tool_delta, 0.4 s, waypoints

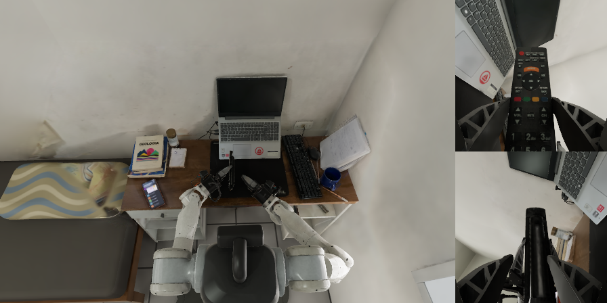R 74 1091 583, -72 -24 65, -1 94 33, 45. L 10 1089 635, 75 -19 63, 5 -94 -34, 47. Camera 1239, 0 83 56, 100 0 0

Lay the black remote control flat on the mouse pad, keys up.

R523470425499500500501 L491483503513474532485
